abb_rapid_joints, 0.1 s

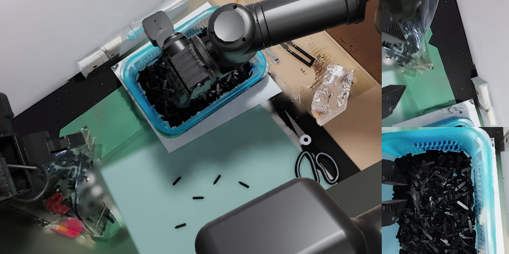R joints -90 -35 104 -107 -165 18 -72, 375 -63 79, -1 0 -100, 8 -100 0, 25. L joints -61 73 -59 -114 153 58 68, 388 231 140, 15 -18 -97, -17 -97 15, 70. Camera 155 51 1010, 17 -9 -98, -46 -89 0
T_ROB_R: MoveAbsJ [-89.5,-35.3,104.2,-107.3,-164.8,17.5,-72.0], vmax, fine, tool0;
T_ROB_R: g_MoveTo 25.1;
T_ROB_L: MoveAbsJ [-61.4,72.5,-58.9,-113.9,153.5,57.8,67.9], vmax, fine, tool0;
T_ROB_L: g_MoveTo 69.6;

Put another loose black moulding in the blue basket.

T_ROB_R: MoveAbsJ [-92.4,-39.2,103.2,-117.1,-166.2,18.4,-74.8], vmax, fine, tool0;
T_ROB_R: g_MoveTo 26.0;
T_ROB_L: g_MoveTo 69.9;
